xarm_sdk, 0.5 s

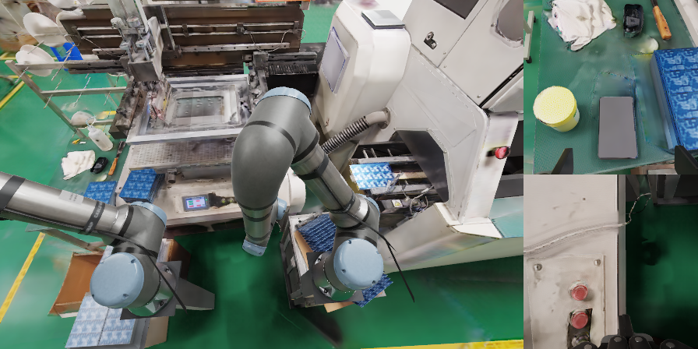R 353 -7 51, 27 2 -96, -96 -7 -27, 0. L 324 904 178, 57 -4 -82, -7 -100 0, 87. Camera -92 -32 998, 55 -6 -83, -7 -100 2
right.set_servo_cartesian([353.2, -7.1, 51.2, -164.2, -0.1, -85.9])
right.set_gripper_position(4)
left.set_servo_cartesian([324.3, 904.2, 177.8, 179.9, -35.2, -3.8])
left.set_gripper_position(842)

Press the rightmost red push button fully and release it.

right.set_servo_cartesian([351.7, -7.0, 52.7, -164.1, -0.1, -85.9])
right.set_gripper_position(388)
left.set_servo_cartesian([324.4, 904.1, 177.7, 180.0, -35.2, -3.8])
left.set_gripper_position(846)
